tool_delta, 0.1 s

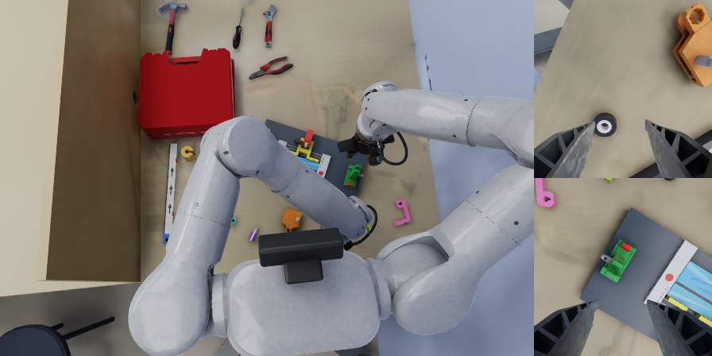R 255 893 345, 1 100 -4, -98 0 -19, 41. L 185 1003 159, 3 100 7, -59 -3 81, 44. Camera 1057, 0 95 30, 100 0 0

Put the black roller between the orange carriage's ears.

R500500500500500500501 L493492504502503497502
